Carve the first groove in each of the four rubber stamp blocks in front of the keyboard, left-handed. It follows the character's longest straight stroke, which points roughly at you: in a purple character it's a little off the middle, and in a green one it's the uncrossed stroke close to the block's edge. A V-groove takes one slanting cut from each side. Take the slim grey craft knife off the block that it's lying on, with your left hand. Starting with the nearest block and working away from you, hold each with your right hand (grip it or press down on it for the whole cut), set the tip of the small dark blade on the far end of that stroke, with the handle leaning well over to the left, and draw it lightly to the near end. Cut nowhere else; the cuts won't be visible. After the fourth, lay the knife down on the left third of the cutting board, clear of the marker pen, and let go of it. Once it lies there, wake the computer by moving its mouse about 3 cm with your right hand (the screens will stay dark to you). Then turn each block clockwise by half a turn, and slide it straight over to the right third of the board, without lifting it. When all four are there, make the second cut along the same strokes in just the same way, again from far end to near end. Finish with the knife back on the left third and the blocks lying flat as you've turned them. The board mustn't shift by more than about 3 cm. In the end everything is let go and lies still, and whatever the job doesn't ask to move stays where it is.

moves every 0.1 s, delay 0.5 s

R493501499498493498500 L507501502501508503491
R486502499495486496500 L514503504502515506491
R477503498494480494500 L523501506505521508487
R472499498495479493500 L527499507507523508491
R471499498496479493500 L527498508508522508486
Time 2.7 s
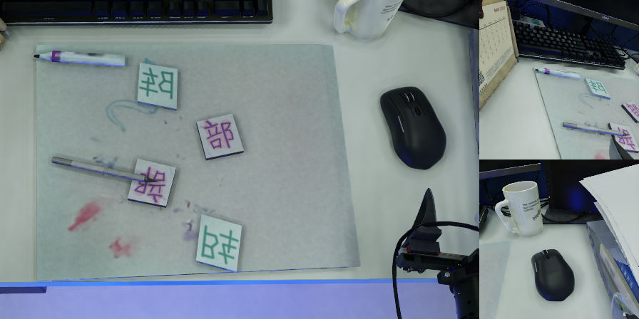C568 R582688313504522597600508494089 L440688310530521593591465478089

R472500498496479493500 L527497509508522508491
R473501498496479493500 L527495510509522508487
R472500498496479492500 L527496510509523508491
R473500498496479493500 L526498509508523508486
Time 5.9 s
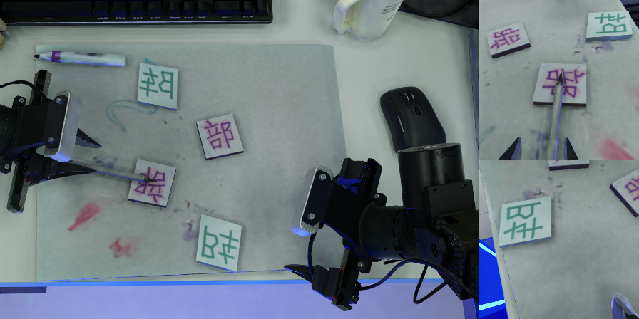C568 R538707307434573518527501596089 L476710330585552496489509401028

hold
hold
hold
hold
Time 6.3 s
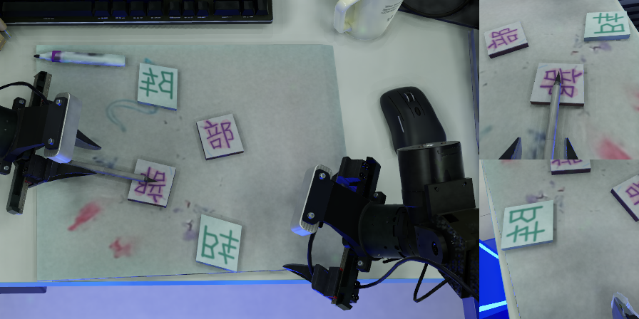C568 R537706307433572517526501597089 L476710329586551495489508401028

hold
L499505501
L497511502
L496516502
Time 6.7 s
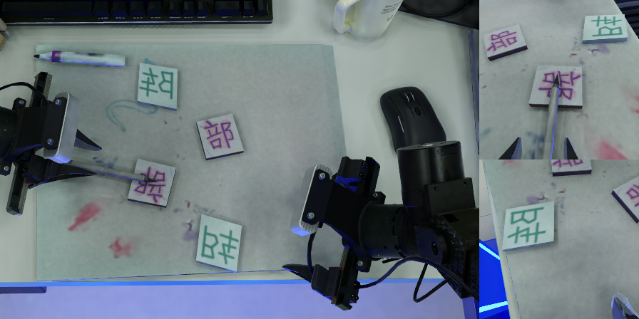C568 R537706307433572517526501597089 L477710329586551494489508401028

L496518503
L497516502
L498513501
L499507501
L499503501
hold
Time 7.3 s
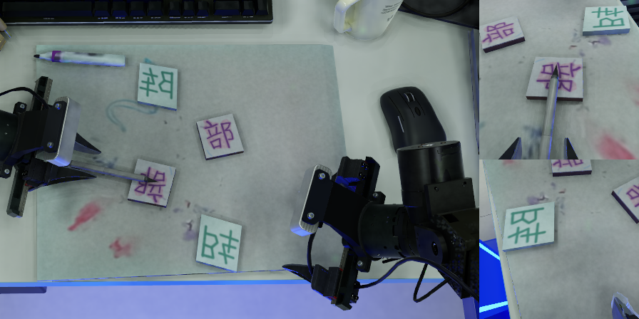C568 R537706307433572517526501597089 L476715329586551494489507401028

hold
L499501500500500501472
L499501500500500500472
L499501500500500500486
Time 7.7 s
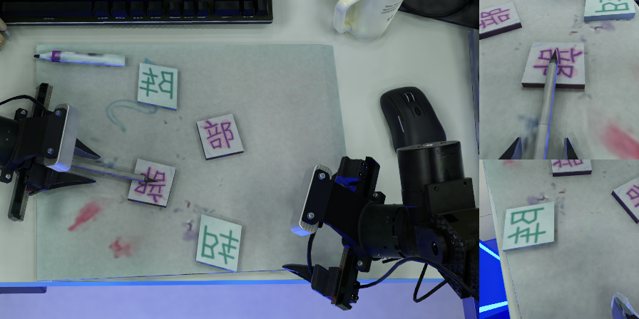C568 R537706307433572517526501597089 L475718329586550494489508401028

L500501500500500501493
L500501500500500501493
L499501500500500501493
L501488500
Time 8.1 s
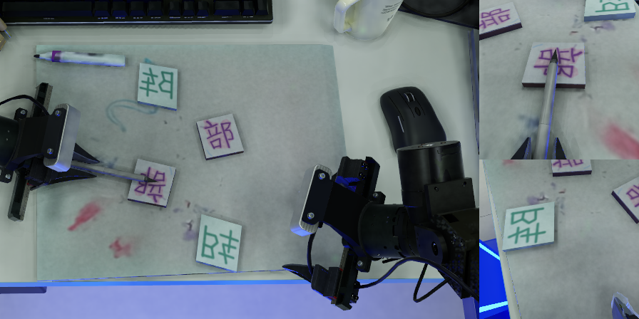C568 R537706307433572517526501597089 L475718329586550494488508401008

L504475499
L501470500507501505493
L497474499513503509493
L497482493516503512493
L500485488516504512493
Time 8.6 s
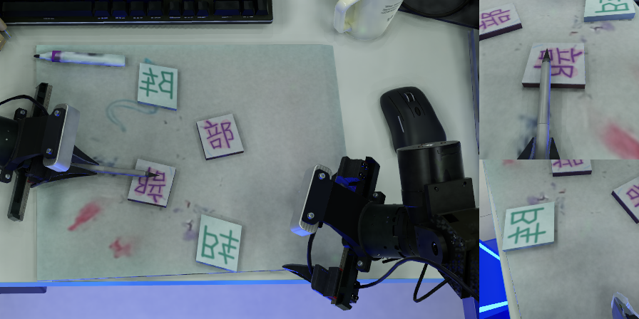C568 R537706307433572517526501597089 L475717329586551494488507401008

L505487486517504512493
L508488488519504512493
L510490488519503512493
L511491490519503512493
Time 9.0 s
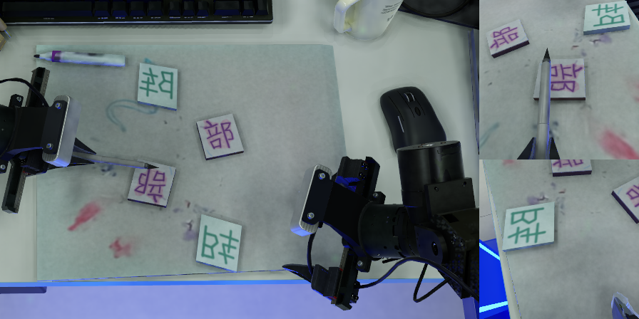C568 R537706307433572517526501597089 L475708328581559499485519403008

L513492491518502512493
L514493491518502512493
L515494491519502512493
L515495492519501512493
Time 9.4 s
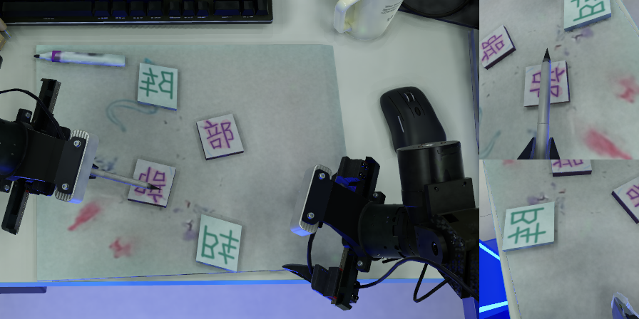C568 R537706307433572517526501597089 L478703322571570507474536410008

R491503500500500500495 L516495494519501511493
R482506499500500500495 L517495495519501511493
R475510500500501500492 L517495497519501510493
R474512501500502499495 L516496498518501509493
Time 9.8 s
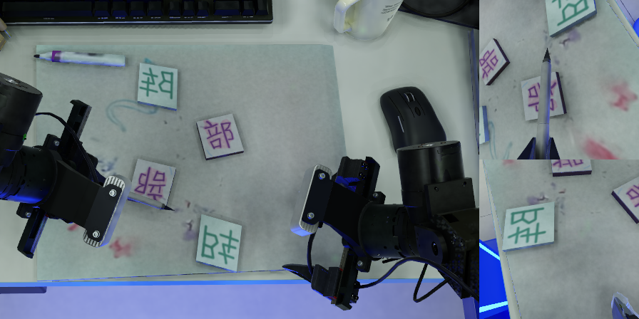C568 R537706307433572517526501597089 L483702316560578520462549422008

R482509503500503499500 L511496501514500506493
R486508504501503499500 L508495502512500506493
R487509503501503499500 L507496502511500506493
R487509502 L508495501511500505493
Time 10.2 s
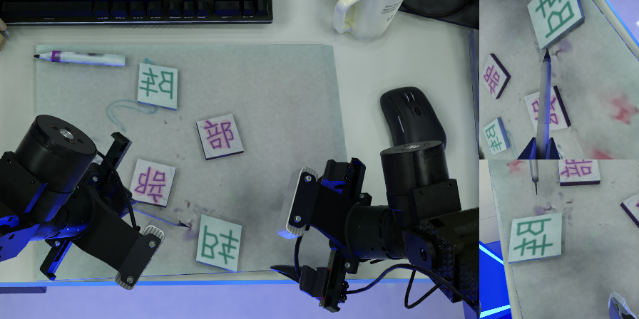C568 R530707306431571515523501597083 L490702312549581534449558436008

R490508503 L507494503510500503493
R495506503 L505494504508500502493
R497505503 L503495504505499500493
R496506502 L502496504503499499493
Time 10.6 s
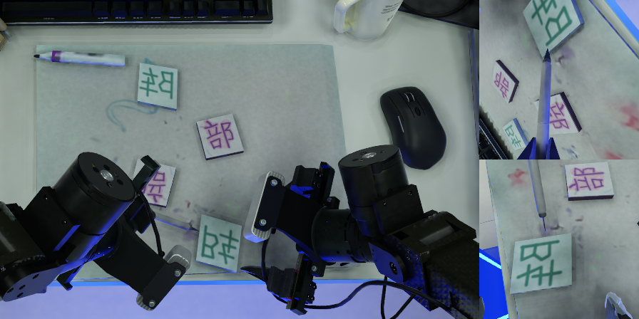C568 R523710306431571516524501597080 L493702310542580544442560445008

R495507502 L502496504
R495506502 L502497503
R496506503 L502496503
R498505503 L501497502
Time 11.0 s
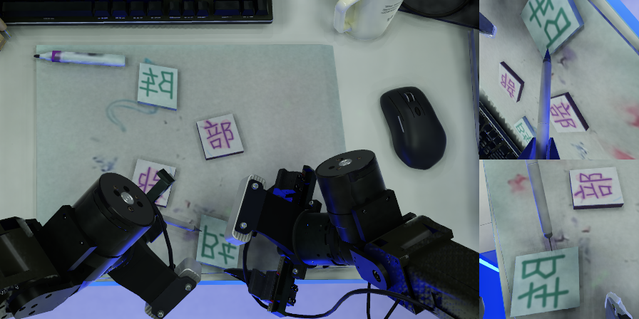C568 R520712306432571516524501597080 L494701310539578549439562451008

R500503503 L501498501
R501502503
R502502502
R502502502
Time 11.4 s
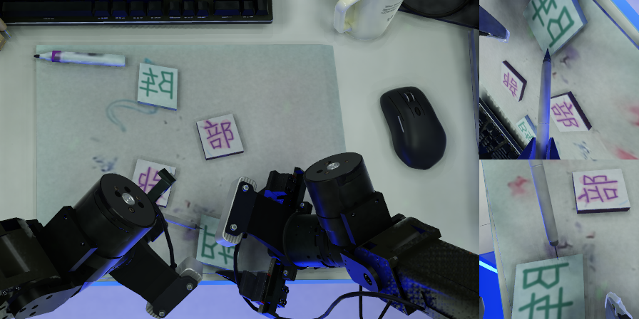C568 R517713306432571516524501597080 L495701311539577550439563451008

R502502502
R501502502
hold
hold
